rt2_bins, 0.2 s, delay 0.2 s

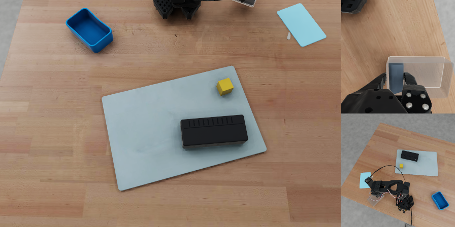R -36 158 36, 1 -2 -100, -92 39 -2, 23. Camera 413 -6 469, -33 -1 -94, -2 100 -1

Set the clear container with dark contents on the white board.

0 128 128 128 128 128 128 255
